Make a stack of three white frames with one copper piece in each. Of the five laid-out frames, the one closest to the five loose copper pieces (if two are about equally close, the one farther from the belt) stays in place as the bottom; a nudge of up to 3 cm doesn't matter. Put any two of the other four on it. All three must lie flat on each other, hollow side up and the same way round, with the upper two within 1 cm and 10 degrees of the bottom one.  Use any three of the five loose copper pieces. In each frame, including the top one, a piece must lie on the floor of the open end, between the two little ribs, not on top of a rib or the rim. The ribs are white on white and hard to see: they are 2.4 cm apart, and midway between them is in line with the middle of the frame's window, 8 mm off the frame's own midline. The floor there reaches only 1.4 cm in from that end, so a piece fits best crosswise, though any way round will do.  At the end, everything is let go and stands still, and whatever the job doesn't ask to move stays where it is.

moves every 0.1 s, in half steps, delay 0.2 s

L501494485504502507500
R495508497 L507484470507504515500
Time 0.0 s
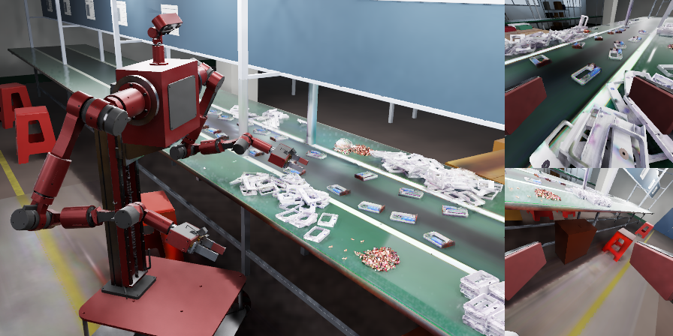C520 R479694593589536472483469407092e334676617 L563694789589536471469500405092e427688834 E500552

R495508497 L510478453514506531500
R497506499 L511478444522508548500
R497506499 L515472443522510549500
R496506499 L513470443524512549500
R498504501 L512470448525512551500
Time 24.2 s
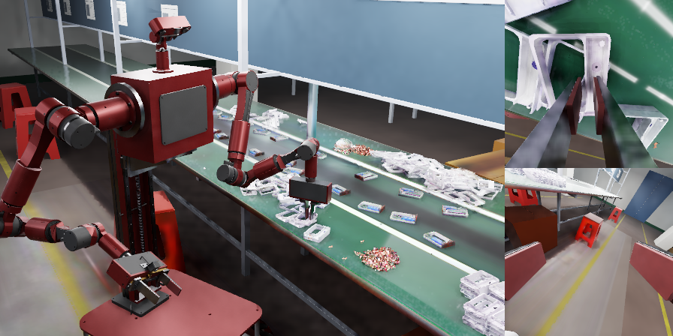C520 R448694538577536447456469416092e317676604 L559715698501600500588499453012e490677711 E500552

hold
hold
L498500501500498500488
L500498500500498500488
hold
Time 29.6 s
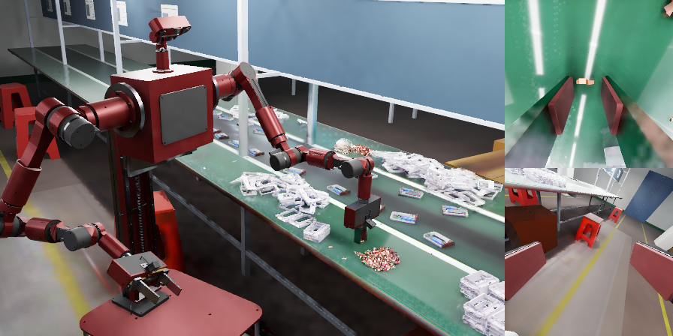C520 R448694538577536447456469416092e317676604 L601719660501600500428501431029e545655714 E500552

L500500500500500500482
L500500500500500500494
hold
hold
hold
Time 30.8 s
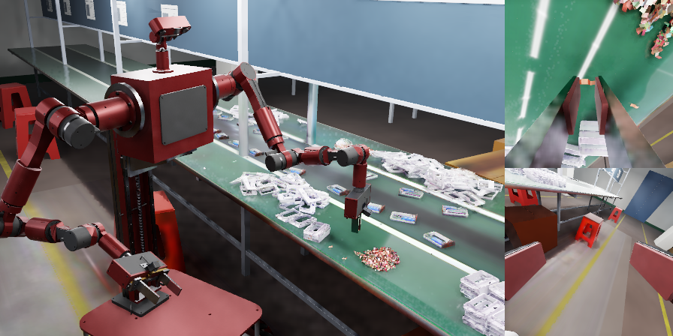C520 R448694538577536447456469416092e317676604 L596708660501600501451501413016e541656710 E500552

L418498502498410501500
L416500503500410500500
L416498503500410500500
L414498503500414500500
L408500502500420500500
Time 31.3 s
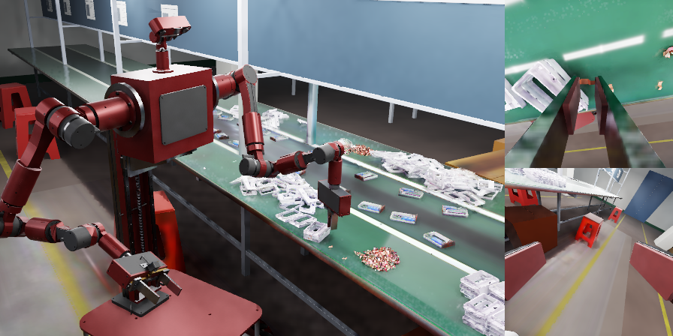C520 R448694538577536447456469416092e317676604 L573706661501600501544500410015e513664700 E500552

L430512501500446500500
L449520497498470501500
L476522500498486501500
L493524505
L501514504
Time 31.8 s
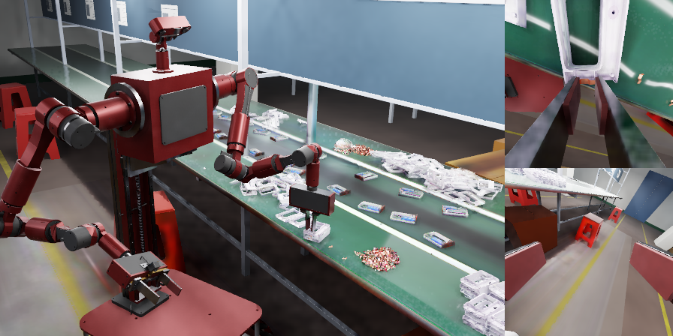C520 R448694538577536447456469416092e317676604 L555708661500600501584500445015e492665694 E500552

hold
hold
hold
L500498500500500500514
L502496499500500500507
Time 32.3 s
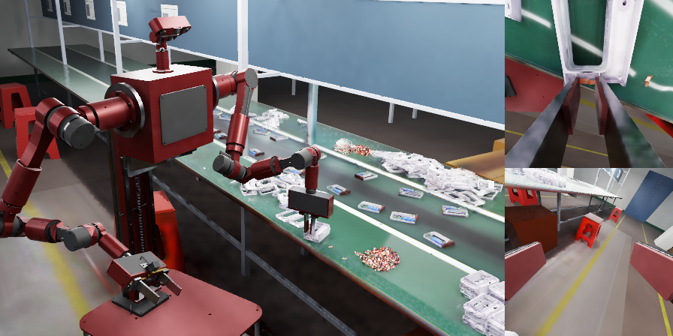C520 R448694538577536447456469416092e317676604 L555711662500600501584500446016e490665695 E500552

L500482497
L499468496
L504448499
L507434503
L510438507500500500540
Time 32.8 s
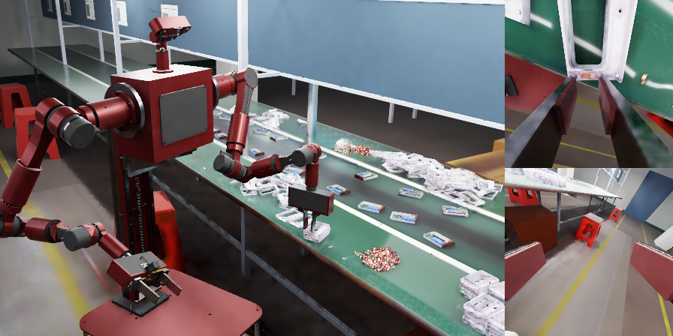C520 R448694538577536447456469416092e317676604 L555707662500600501584501446023e491664693 E500552

L514448512500500500540
L511464509500498500523
L507476503500498500507
L503488500
L500496500
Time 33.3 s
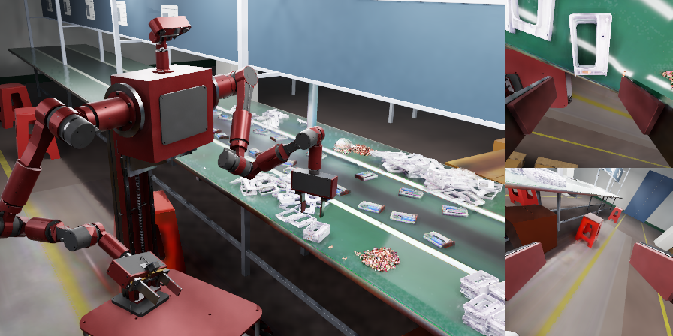C520 R448694538577536447456469416092e317676604 L557693663500600501584501446069e496659690 E500552

hold
hold
hold
hold
hold
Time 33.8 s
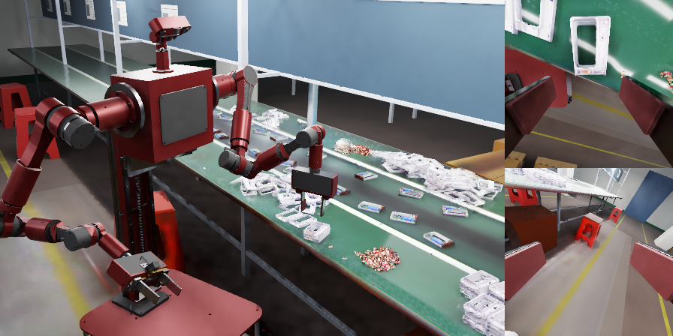C520 R448694538577536447456469416092e317676604 L557692663500600501584501446070e497659689 E500552

hold
hold
hold
hold
hold
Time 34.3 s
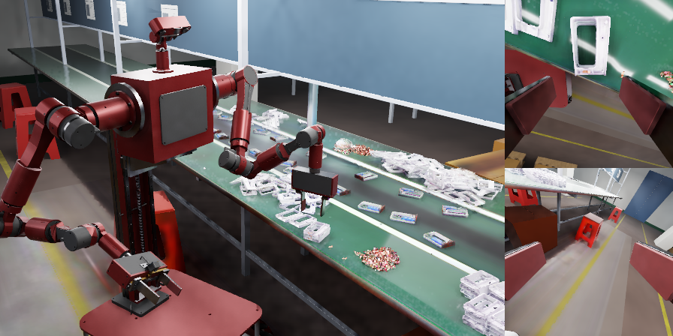C520 R448694538577536447456469416092e317676604 L557692663500600501584501446070e497659689 E500552

hold
hold
hold
hold
hold
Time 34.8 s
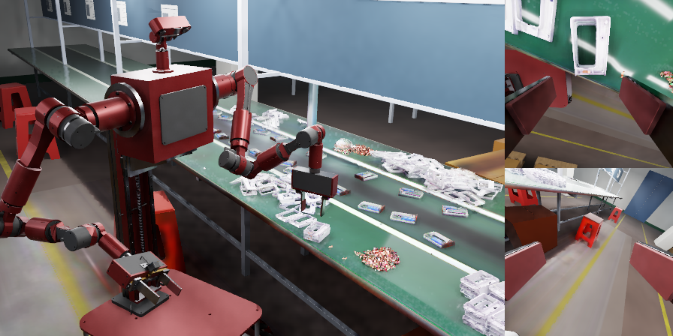C520 R448694538577536447456469416092e317676604 L557692663500600501584501446070e497659689 E500552

done
